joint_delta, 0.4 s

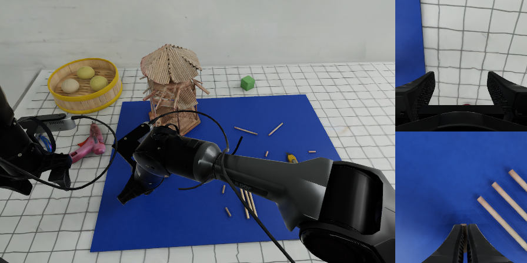R joints 56 139 -118 -6 51 13, 316 177 27, 25 28 -93, 75 -66 0, 3. L joints 11 92 -62 -2 65 8, 279 356 98, -3 -2 -100, -9 100 -1, 70. Camera 27 60 535, 66 -2 -75, -3 -100 0

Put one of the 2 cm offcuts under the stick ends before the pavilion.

R502502498500500501497 L563466530483458717501
